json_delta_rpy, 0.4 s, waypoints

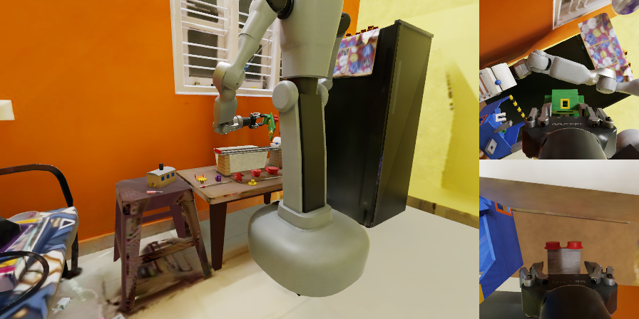R 387 -323 21, -1 2 -100, 100 9 -1, 77. L 269 2 353, -3 -100 6, -41 7 91, 48. Camera -814 885 450, 81 -53 -25, -54 -84 1

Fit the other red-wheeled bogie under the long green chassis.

{"right": {"position": {"x": -0.2, "y": 0.8, "z": 0.1}, "rotation": {"roll": 0.4, "pitch": -0.5, "yaw": -0.3}, "grip": 0.26}, "left": {"position": {"x": -0.3, "y": 0.0, "z": 0.3}, "rotation": {"roll": -0.1, "pitch": 0.2, "yaw": 0.0}, "grip": 0.03}}
